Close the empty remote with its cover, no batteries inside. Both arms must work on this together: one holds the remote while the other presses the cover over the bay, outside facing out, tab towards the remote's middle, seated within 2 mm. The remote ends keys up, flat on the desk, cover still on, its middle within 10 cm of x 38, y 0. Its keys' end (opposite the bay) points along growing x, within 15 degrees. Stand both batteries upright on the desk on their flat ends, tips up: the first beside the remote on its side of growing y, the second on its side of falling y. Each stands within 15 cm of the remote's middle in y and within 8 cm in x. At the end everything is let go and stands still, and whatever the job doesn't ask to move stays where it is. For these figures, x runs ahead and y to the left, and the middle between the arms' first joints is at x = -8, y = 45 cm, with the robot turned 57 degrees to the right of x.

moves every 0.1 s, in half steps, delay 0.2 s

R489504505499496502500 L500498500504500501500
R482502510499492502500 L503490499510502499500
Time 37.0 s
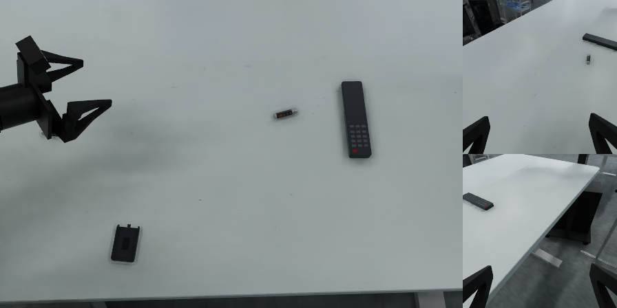C566 R521664253577534554557501418089e386656168 L452666354577537552557499418089e324655260

R460508521496482502500 L503488499522504500500
R445514526493476503500 L503488499528504502500
R460510517494482501500 L503490499519502500500
R461512515496484502494 L503490499519504500500
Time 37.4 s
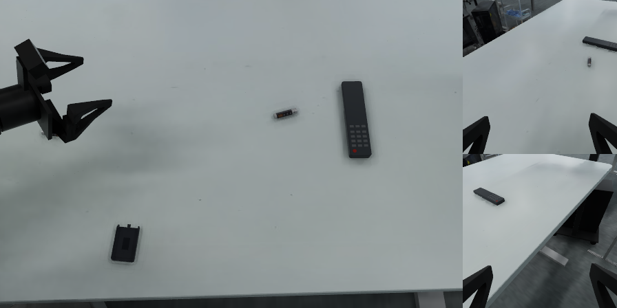C566 R513666258570537562566502425089e386654164 L453665354578531555555509417089e321655262

R450512525495478504494 L504484501526504500500
R446512527495476504500 L504486498526504500500
R446516524493476503500 L503488499526504500495
R445516526493476503500 L504486498528506502495
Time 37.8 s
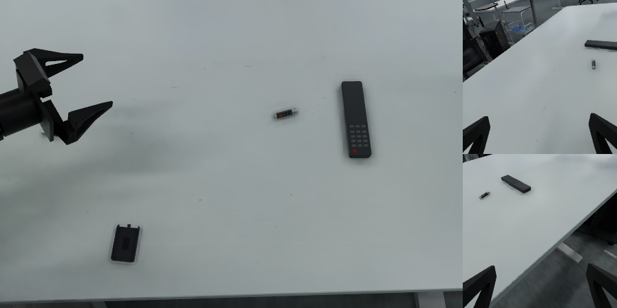C566 R503669263559540570576503435083e386652157 L453664354579523557553522418089e318654266

R449514524493478503500 L503488499523504501500
R449514524493478503492 L502486501524504499500
R445514526494474501492 L504486498529504500500
R447512525496476502500 L503488495526504500500
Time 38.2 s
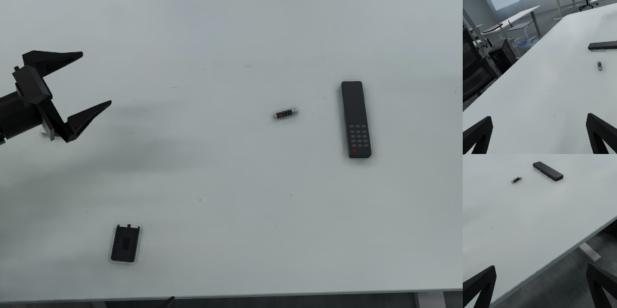C566 R490673269544545578586503449077e390650150 L453662354581512558550538422084e314653270

R450514525493478503500 L503488499525504502500
R448514528493476503500 L504486498526504500500
R450514529495476504500 L506486499524506499500
R459512526494478501493 L506486499524506499494e489496531
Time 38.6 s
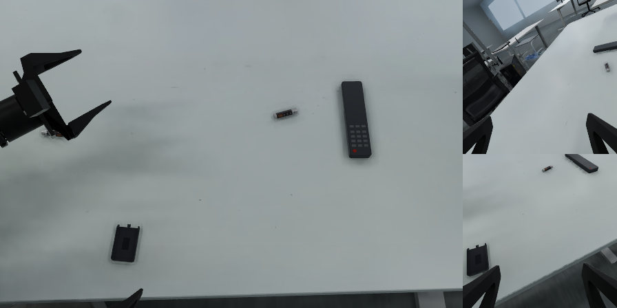C566 R479676275530549582593505463075e393650146 L453661354582505557547551428084e312652274

R454514527494476501493 L506484499529504500494
R454512527496476502500 L505484496526504500500
R460520531496480502500 L507486497526504500500
R468526534496482499500 L506482499529506500500
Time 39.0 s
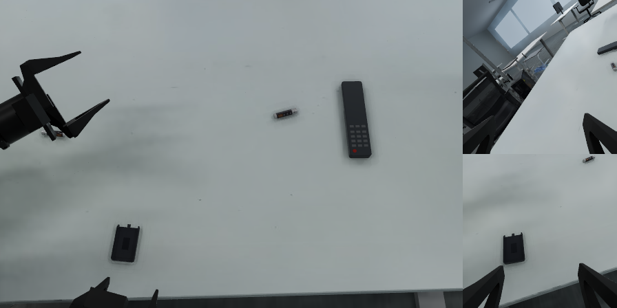C566 R466680281513552584598507481068e400651144 L453660353584495554543565437078e309651279

R475522531496484499500 L506484499524506499500
R491522525498490499500 L504484501520504499500
R501522520 L506484499518502498500
R505524518499498497500 L507486497516502498500
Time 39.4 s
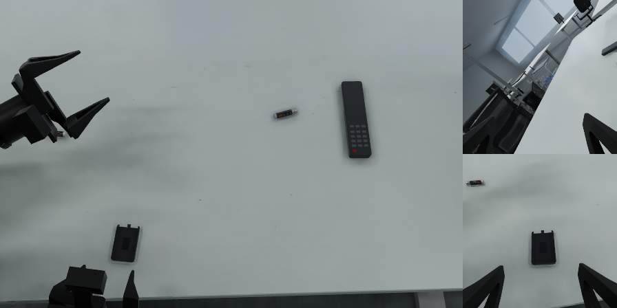C566 R460685286504554584599508490068e404652146 L453659353586489550541573446078e308650283

R501516517 L507488497511502498500
R503510517 L506486499509502497500
R508502513501500498500 L506486499507502497500
R507502512 L504488498506502499500
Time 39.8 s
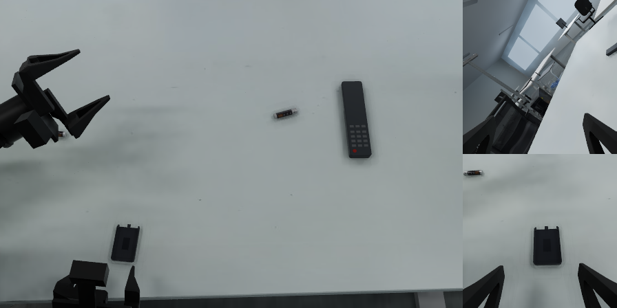C566 R459691288503555583599508491068e405653148 L454659353586485548540578452078e307650285

R509504511 L504488498508502498500
R509508511 L504488498508502498500
R508508513 L504488498507502497500
R508502510 L507488497
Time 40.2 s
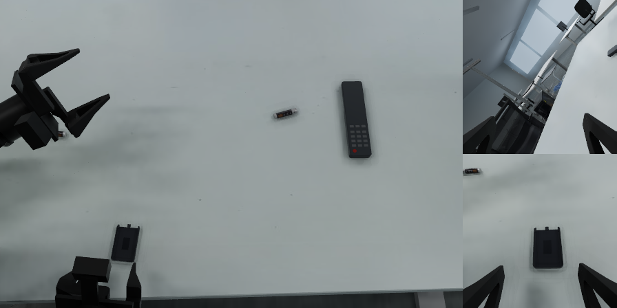C566 R459693290503556583599508491068e406654149 L454658353587483546539580454078e307650286

R508496506 L507488497
R509492504 L504490498
R509494504 L504490498
R509492504 L504492498
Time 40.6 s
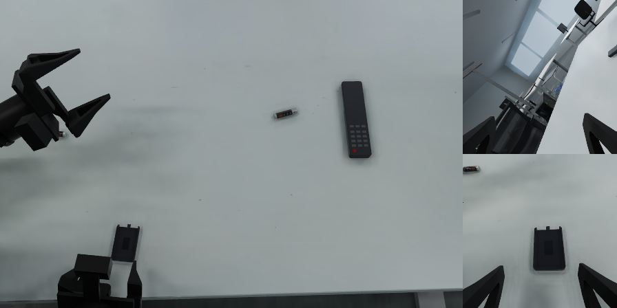C566 R459694290503555583599508491068e406655150 L454658353587483546540580455078e307650287

R506494502 L503494499
R503496502 L500496500
hold
hold
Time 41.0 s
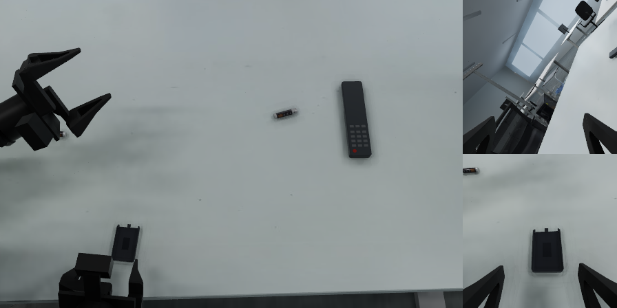C566 R460693291503555583599508491068e406655151 L454657353587482546540580455078e307650287

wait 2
R505512511
R510524518
R509520515
R505518515500500500495
R503518514500500500495
R503520517
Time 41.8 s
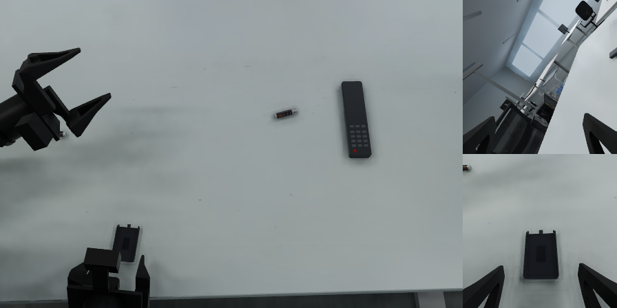C566 R462697294504555583599507491064e407656154 L454657353587482546540580455078e307650287

R503516514
R503512509
R500512507
R499514504
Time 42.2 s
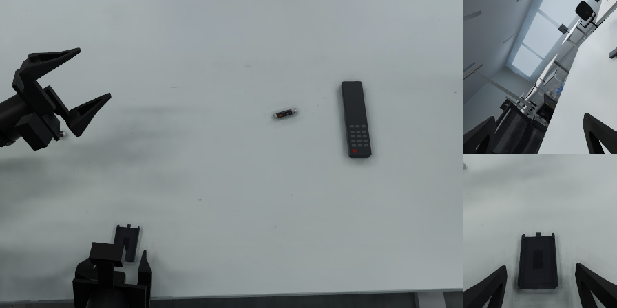C566 R463700296504555584599507491063e408657156 L454657353587482546540580455078e307650287

R498510503
R497508501
R499508502
R497508501500500500495
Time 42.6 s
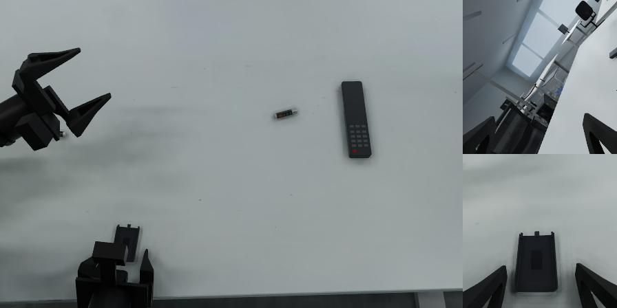C566 R463701297504555584599507491063e408658157 L454657353587482546540580455078e307650287

R497506501500500500495
R496506499499500502490
R494506498499500502490
R494506498499500502490
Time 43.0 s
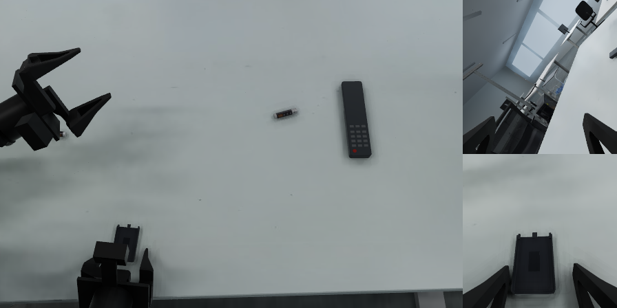C566 R463701297505554584599506490055e408658157 L454657353587482546540580455078e307650287

R494504498499500502490
R496504499499500502490
R497502501500500500490
R500502500500500500490
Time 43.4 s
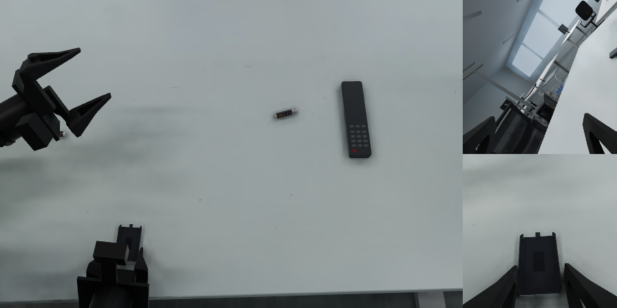C566 R463701297504554584599507490038e408658157 L454657353587482546540580455078e307650287

R498502499500500500495
R500502500500500500495
R501502498500500500495
R500502500500500500505
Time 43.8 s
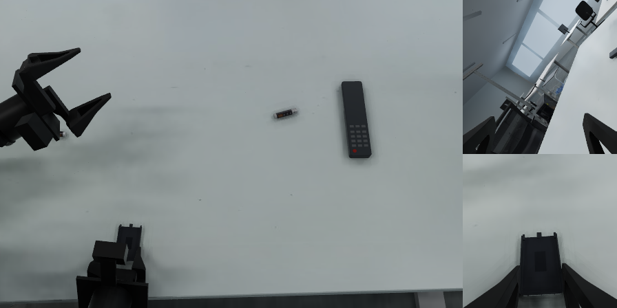C566 R463701297504554584599507490037e408658157 L454657353587482546540580455078e307650287

hold
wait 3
R500486500 L501498498506500502495
R500470500 L503496499511500502495
R503444507502498504500 L503494499521504502500
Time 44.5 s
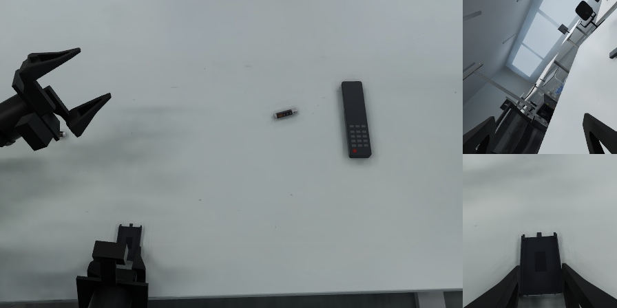C566 R463701297504554584599507490037e408658157 L454657352587481545540581457075e307650288

R503424514506496509500 L504492501528506502500
R504440512506496506500 L503498502521504502500
R515444524511494512500 L503498502525504502500
R516442537516488523500 L505492496532506502500
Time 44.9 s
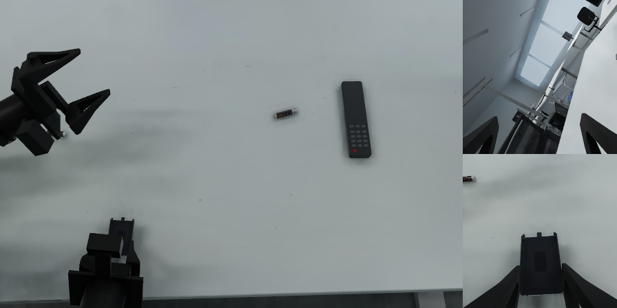C566 R462692299500553585599511493037e409658159 L455655352589475539538587468073e307650292

R523438549519486529500 L507492497538508504500
R527436554522486529500 L506490502539508502500
R523438556522486532500 L506490502541508503494
R520440554521486530500 L507492500541506503494
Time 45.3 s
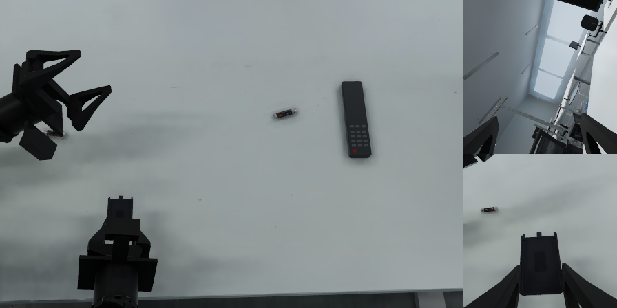C566 R464681307480539590594534506037e416661167 L456653351590467526536593492072e307649299

R522440553521486530500 L507490500539506502495
R522438553521486530500 L507492500538506504500
R522440553521486530500 L506490502538506504500
R520440554522486532500 L505490503541506503500
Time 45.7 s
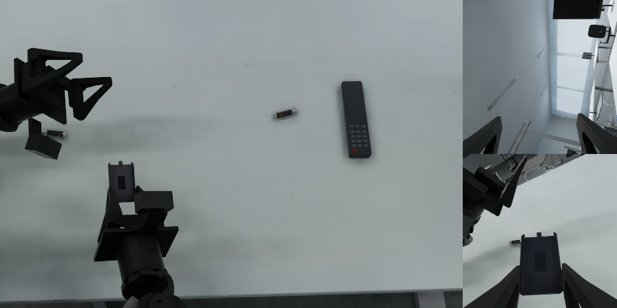C566 R466671317463521591583552521037e423664179 L457650350592463512535592516066e307647308

R520438554522486532500 L506490502541506503500
R520440554521486530500 L506490502539506502500
R520438554521484530500e543498569 L506488502539508502494
R521436552521484533500e543494569 L506490502539506502494
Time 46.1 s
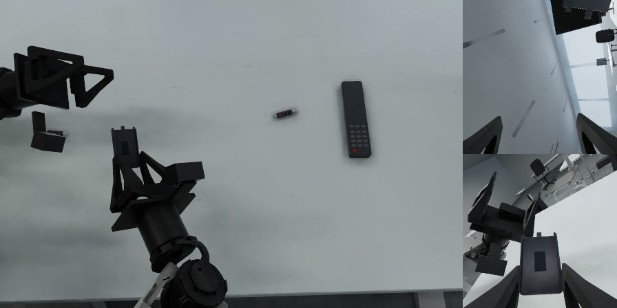C566 R469661327452499588566565537037e430665193 L458648349593463497535585540065e307644317

R522438550521486530500 L508490503539506502495
R517444547520488528500 L509490501535506501500
R510458535514490519500 L508492503523504501500
R510466528511492517500e529492529 L516490501514502500500
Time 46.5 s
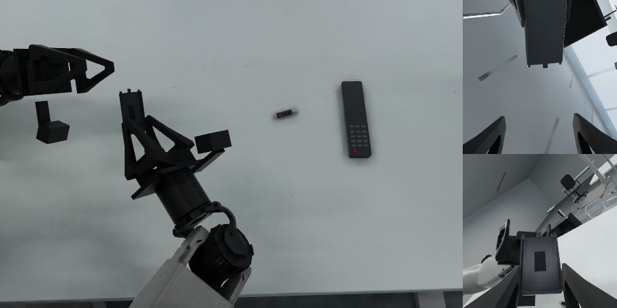C566 R472653334447479582549571550037e435664203 L460647348593467484536574557059e308642324

R509468523509492515500e532492521 L524490497509500501500
R511474519508494513500 L528490494509500501500
R512476515509496508500 L522488500507500500500
R508480510507496507500 L515490503
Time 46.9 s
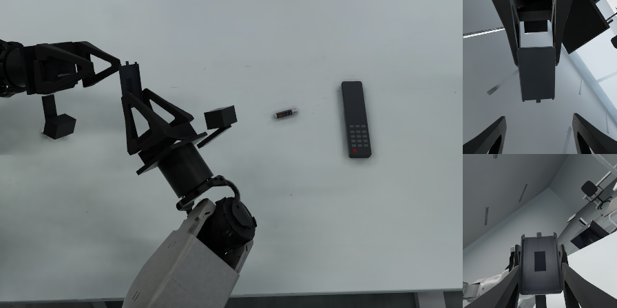C566 R473648340445468577537573557037e439662210 L463645348593469480536569562059e310641328

R503480509506498506500e523496501 L512494500
R504482508504498505500e527496496 L514498497
R504488505503498502500 L516498498
R515488503 L517494499
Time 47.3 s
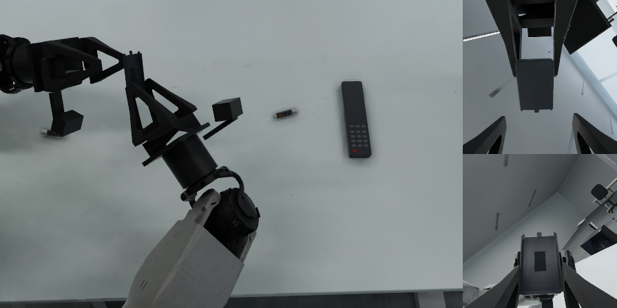C566 R472645342444463574531573560037e441662212 L466644347593469479537568563059e313642329

R511488502503500502500 L516494501e512500510
R506488502e518496498 L510496499e508498510
R504490501e518498495 L504498501
R503492499 L500500507
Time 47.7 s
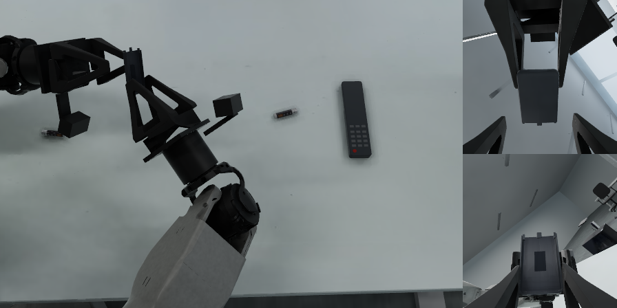C566 R473644342445461574530573561037e443661212 L468643346593469479537568563059e314642330

R507494497 L500500507
R507494497 L499500504
R504496498
R503496499
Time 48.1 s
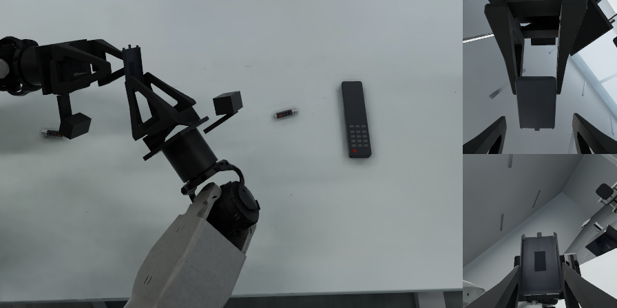C566 R473644342445461574530573561037e444661212 L468643346593469479537568563059e314642330

hold
hold
hold
hold
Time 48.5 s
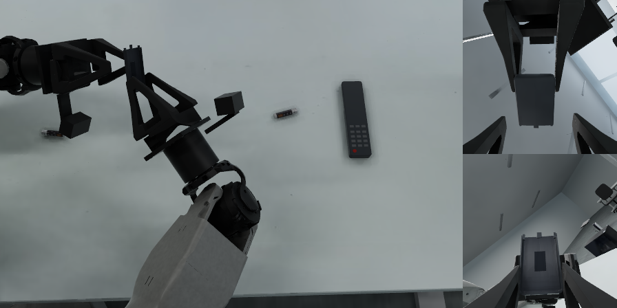C566 R474644342445461574530573561037e445661211 L468643347593469479537568563059e314642330

hold
L506498494
L509494489
L509494489
L510492488499502497495
L514494490499502497495
L513496492
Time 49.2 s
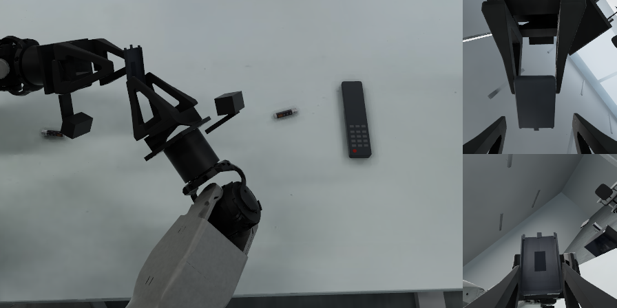C566 R474644342445461574530573561037e445661211 L470643346593469480536569563057e315643330

L512496493
L511498495
L508500496499500502495
L504500498499500502495
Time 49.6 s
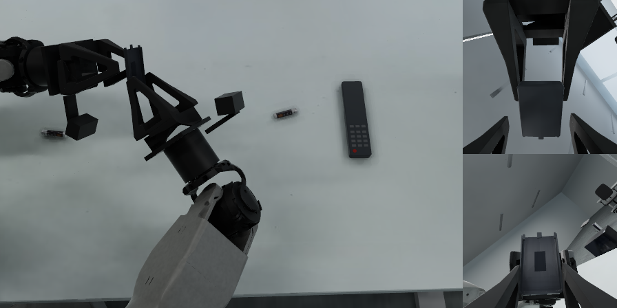C566 R474644342445461574530573561037e445661211 L472641345593468480537568563053e317644330

L502500497500500500492
L501502496500500500495
hold
hold
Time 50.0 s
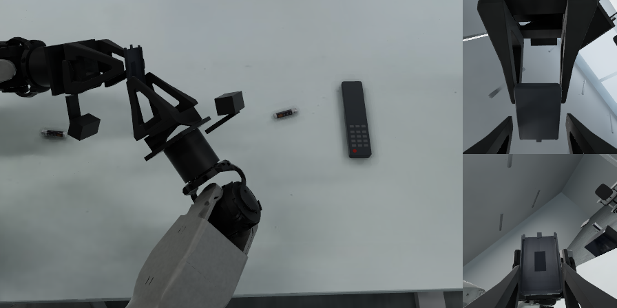C566 R474644342445461574530573561037e445661211 L472641345593468480537568563045e317644330

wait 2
L500500500500500500495
L500500500500500500495
L500500500500500500490
L500500500500500500490
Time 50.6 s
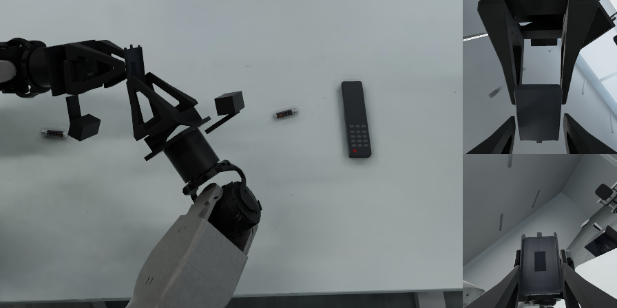C566 R474644342445461574530573561037e445661211 L472641345593468480537568563040e317644330

L500500500500500500490
L500500500500500500490
L502500501500500500495
R500500500500500500527 L500500500500500500495
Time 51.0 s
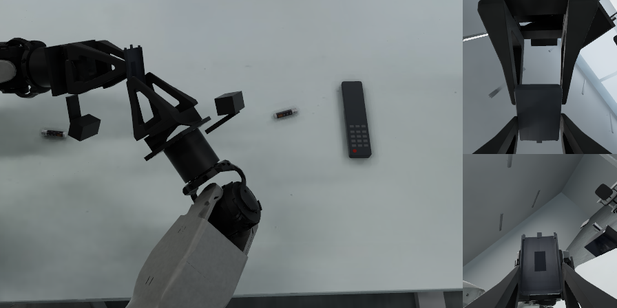C566 R474644342445461574530573561037e445661211 L472641345593468480537568563037e317644330

R500500500500500500527 L500500500500500500495
R500502500500500500519 L500500500500500500505
hold
hold
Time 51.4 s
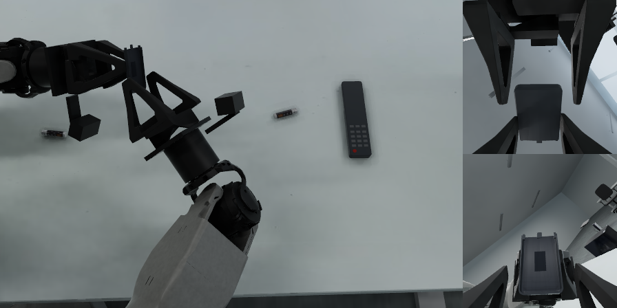C566 R474644342445461574531573561063e445661211 L472641345593468480537568563037e317644330

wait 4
R508506488
R514510478
R533522464499500497500e533496464
R548532453498502496500e541494455
R541528463496502495500
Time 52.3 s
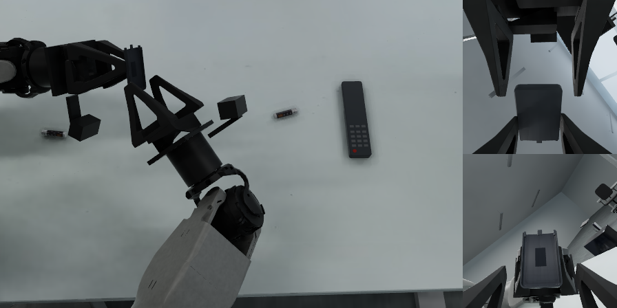C566 R476645339445460573531572562063e447661209 L472641345593468480537568563037e317644330

R548526474491506489505 L501500498496502502500
R555526486488508482505 L502502501492504504500
R539516492493506486500 L502502501493502503500
R550516497489510481500 L502502501486506507500
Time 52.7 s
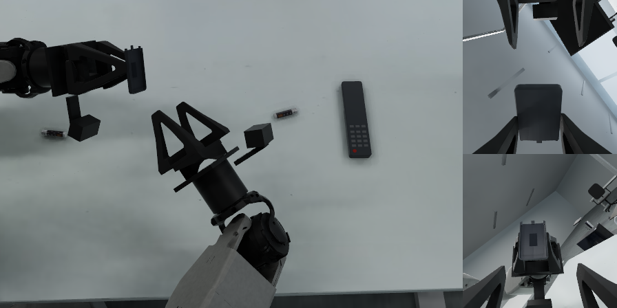C566 R486651333445469577539573557067e454659203 L472642345593469480536571561037e317644330

R560524504484512473500 L503502502475510512500
R570528506480514468500e555478489 L504504505468512515500
R578520506480514468500 L504502505468514515500
R579520504482514466500 L504500505467514517500
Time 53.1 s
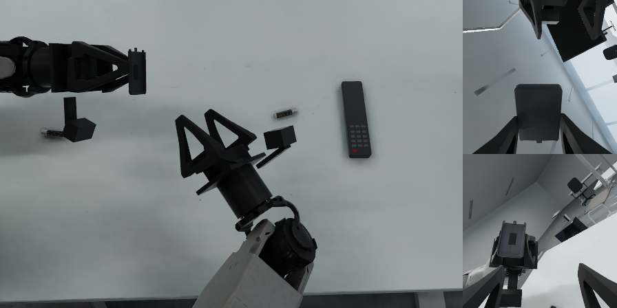C566 R496655334447484583553571547067e461657201 L473644345594473479533582547037e317644330

R576524505482514466500 L506500506467512517500
R572526507482514469500 L504500505467512517500
R570526506481514471500 L503502502468514515500
R573526505480516468500 L503502502468514515500
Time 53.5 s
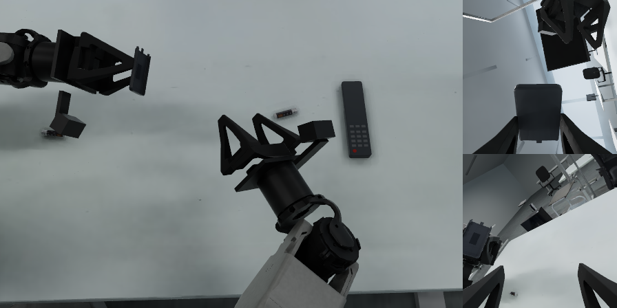C566 R511660335455507589572561532067e470653200 L474645346595480477526594523037e317643332

R573524505480514468500 L506500506467514517500
R573524505482514469500 L506500506466514516500
R575524506480514468500 L504500508467512514500
R573524505480514468500 L504504508468512515500
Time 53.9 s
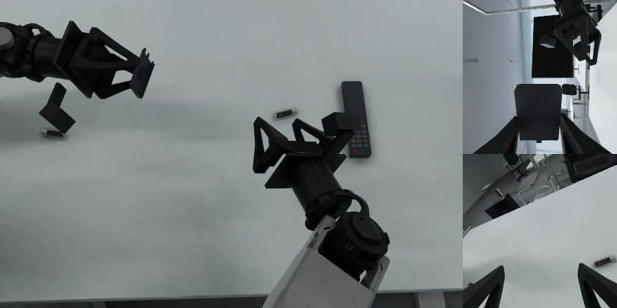C566 R527666336470530591588545515067e478649201 L475645346595484471515599494037e319642335

R574522503480514468500 L504504505467514517500
R576520505482514469500 L504504505467514517500
R574522503482514469500 L504500508468514515500
R573522505482514469500 L504502508468514515500e507474543
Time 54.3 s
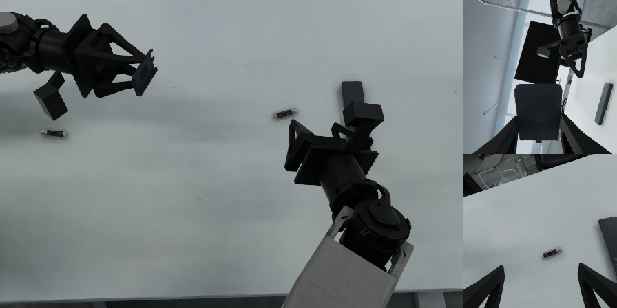C566 R540670337485545588596528502067e483645202 L476646346594488467503596472037e320640338

R572524507481514471500 L504502508467512517500e508470546
R562536515483512475500 L505502511469514518500
R551542521489510481500 L504498512471512515500
R522532522495504489500 L504496512483506508500
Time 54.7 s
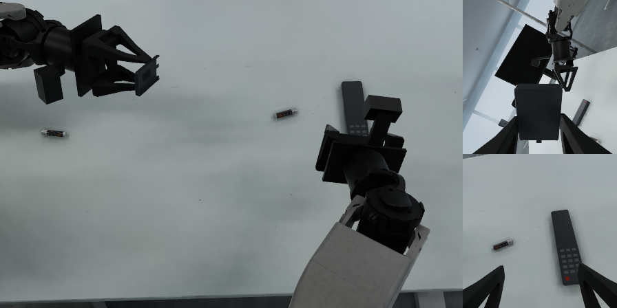C566 R555676337504557582599507490067e486642206 L476648346591490461488586450037e321637345

R501532524 L503496507488506507500
R500534522498500499500 L501500503488506507500
R504536519 L501502503488506507500
R500528519498500499500 L501498506491504503500
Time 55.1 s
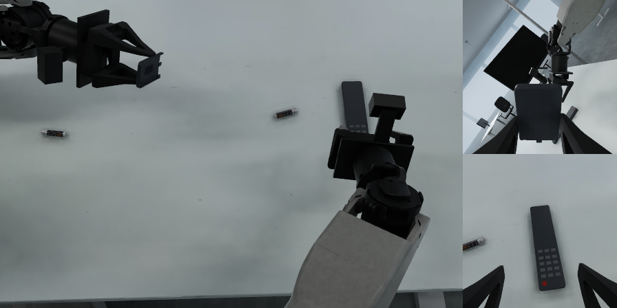C566 R559683341509559580599502488067e487640211 L477648347590491457480578441037e323634349

R500520519 L503496507492502502500
R500514514 L501498503494502501500
R500512512 L499500502496502502500
R498512511 L501500503496502502500
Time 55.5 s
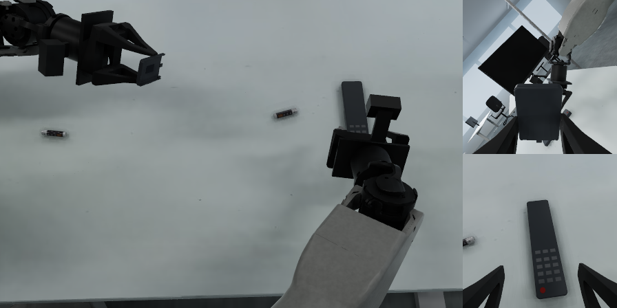C566 R559688343509559580599502488067e487640216 L477648348589490456477574437037e324633350

R498516511 L499498504496502502500
R495516511 L501498503496502502500
R496514509 L501498503496502502500
R497508508
